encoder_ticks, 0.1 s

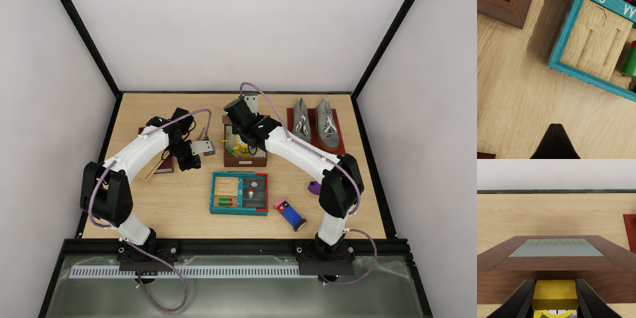R joints 44 103 90 -34 33 31, 409 -37 239, 80 1 -60, 0 -100 0, 30. L joints -21 93 73 -63 20 46, 271 139 139, -1 -35 -94, -93 -34 14, 0. Camera -179 -1 961, 50 -1 -86, 0 -100 1
2548,3224,3074,1664,2426,2397,30,1813,3109,2881,1333,2273,2566,0

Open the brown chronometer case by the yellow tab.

2509,3282,3170,1687,2423,2344,27,1813,3109,2881,1333,2273,2566,0
